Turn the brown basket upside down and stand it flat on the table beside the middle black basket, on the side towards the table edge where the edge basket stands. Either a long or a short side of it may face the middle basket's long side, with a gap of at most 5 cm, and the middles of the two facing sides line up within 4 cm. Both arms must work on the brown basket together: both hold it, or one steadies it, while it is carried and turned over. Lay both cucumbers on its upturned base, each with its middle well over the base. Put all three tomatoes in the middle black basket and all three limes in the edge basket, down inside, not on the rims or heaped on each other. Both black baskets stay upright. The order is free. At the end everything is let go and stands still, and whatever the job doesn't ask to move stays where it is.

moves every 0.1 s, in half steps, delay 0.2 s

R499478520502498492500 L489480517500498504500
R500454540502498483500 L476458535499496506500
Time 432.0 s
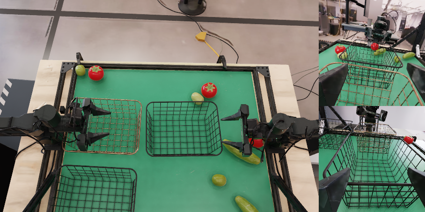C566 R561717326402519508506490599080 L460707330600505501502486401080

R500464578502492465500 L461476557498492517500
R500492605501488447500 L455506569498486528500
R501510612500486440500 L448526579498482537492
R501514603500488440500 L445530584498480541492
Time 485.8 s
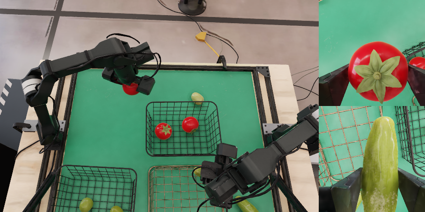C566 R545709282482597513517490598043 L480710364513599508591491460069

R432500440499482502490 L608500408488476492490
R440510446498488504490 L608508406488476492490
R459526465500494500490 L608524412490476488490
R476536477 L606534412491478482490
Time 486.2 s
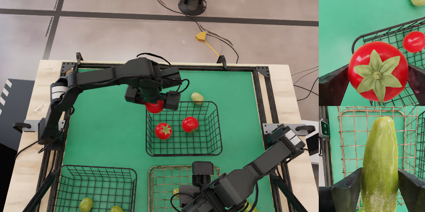C566 R527709267478597509500491600043 L504711343517599504596485479069

R489538490 L596558422490480484490
R495532497 L585572430489482486490
R499520497501500498514 L562584450492486494490
R500508500501502498514 L544586466494488499490
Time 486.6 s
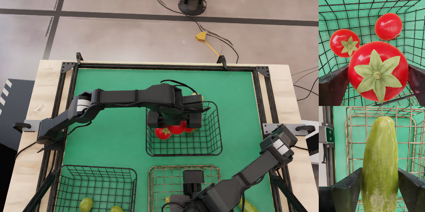C566 R524715265479597509499490600043 L521720328525597502597475492069

R501502498500500500511 L528578480496494505490
L517566488497496505490
L510550494499498506490
L506542496
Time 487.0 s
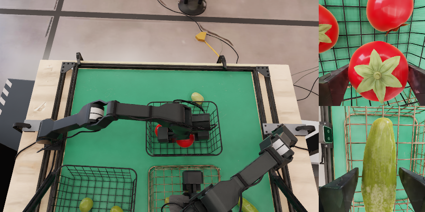C566 R524717265479597510499490600056 L529738322524597500597476500069

L503534499
L503530499
L503518499499500502514
L503502499500500500512
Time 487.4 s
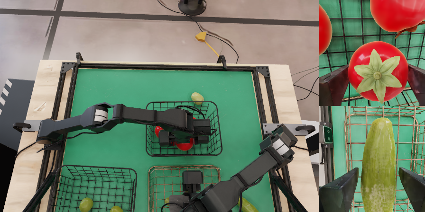C566 R524717264479597509499490600056 L529747321521598500598479500069

L503496499501500498510
hold
hold
L503496499
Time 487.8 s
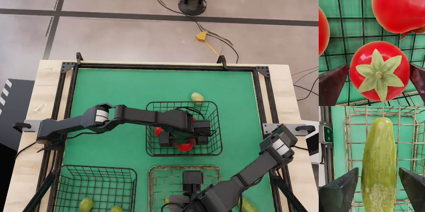C566 R524717264479597509499490600056 L529748321521598500598479500079

hold
hold
hold
hold
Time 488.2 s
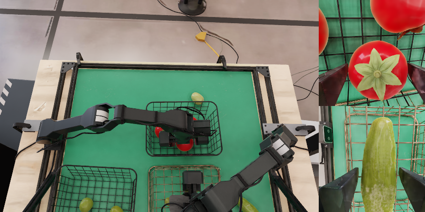C566 R524717264479597510499490599056 L530748321521598500598479500079

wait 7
R513470500498494499500 L496468500
R530446502498490499500 L495434502500500496500
R553446501496466500500 L489392504504506487500
R570468499494446499500 L486370506507512481500
R572486498494434499508 L488360516519528476500
R568494498494436499508 L489364526528540474500
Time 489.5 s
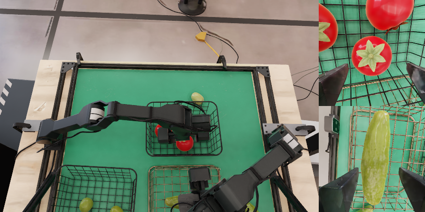C566 R533708265479598502478493597056 L528729322529596501596471496079

R563500498494436499508 L490380538536546476500
R561500499494436499500 L493390546536546477500
R559502498494436499500 L497408561537546480500
R558502500494436499500 L501422570536546482500
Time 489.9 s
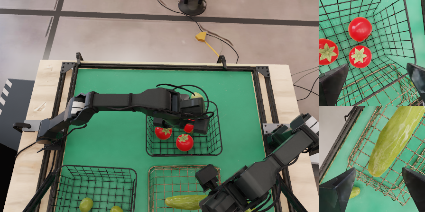C566 R546707264483598488438499578066 L527704329546588509583460461079

R556504499494436499500 L505442580534548481500
R556504499492436498500 L508460588532550480500
R557508497492434498500 L512482593531550477494
R555512498494436499500 L514492594532548476494
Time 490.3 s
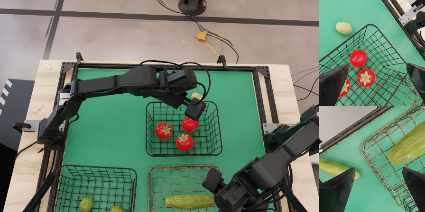C566 R556707264491597477413503549066 L529692342559580510563462432079

R555516496494436499500 L516514590533548474494
R555520493494436499500 L515526588533550474500
R554528491492436498500 L514548580533550474500
R554534491492436498500 L513562573533550474500
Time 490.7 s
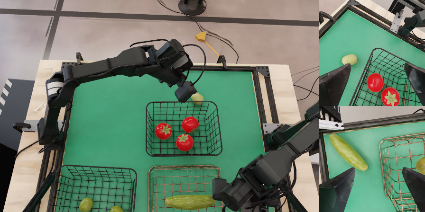C566 R567710263504595470400507507066 L532692361574567502529471409072

R550542489492436498500 L511580559531548473500
R547548485491434500500 L509592549531548473500
R544566479494440499500 L509608536533550474500
R542578474494446499500 L508618529532550476500
